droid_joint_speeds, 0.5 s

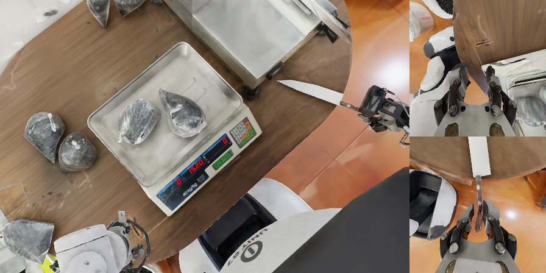R joints -85 24 -1 -115 -20 9 -36, 106 -486 25, 53 13 -84, 36 -93 8, 18. L joints -14 -31 27 -132 -153 34 64, 260 199 132, 0 0 -100, 94 -35 0, 38. Camera 225 -1 875, 14 -12 -98, -65 -76 0

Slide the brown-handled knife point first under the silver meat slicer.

[0.07, -0.09, -0.15, -0.26, 0.34, 0.33, -0.06, 1.00, 0.00, 0.00, 0.00, 0.00, 0.00, 0.00, 0.00, 0.68]
